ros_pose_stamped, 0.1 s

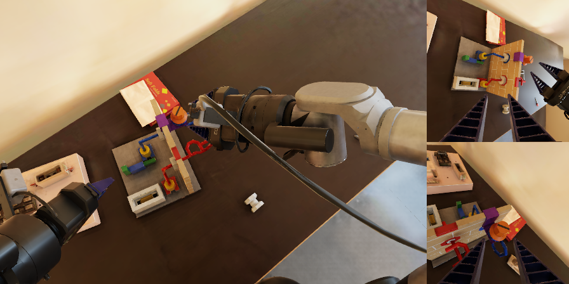R 473 -90 205, 58 62 -53, 82 -45 36, 45. L 381 114 252, 52 -49 -70, 17 -74 65, 33. Camera 191 -20 810, 32 -14 -94, -39 -92 0
right_pose: {position: {x: 0.4727, y: -0.0897, z: 0.2054}, orientation: {x: -0.705, y: -0.516, z: -0.478, w: 0.093}}
right_gripper: {position: 0.0453}
left_pose: {position: {x: 0.3814, y: 0.1137, z: 0.2518}, orientation: {x: 0.906, y: 0.172, z: 0.225, w: 0.316}}
left_gripper: {position: 0.0335}

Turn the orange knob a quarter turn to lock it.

right_pose: {position: {x: 0.4766, y: -0.0931, z: 0.2074}, orientation: {x: -0.778, y: -0.396, z: -0.457, w: 0.170}}
right_gripper: {position: 0.0457}
left_pose: {position: {x: 0.3815, y: 0.1137, z: 0.2516}, orientation: {x: 0.906, y: 0.173, z: 0.225, w: 0.315}}
left_gripper: {position: 0.0341}
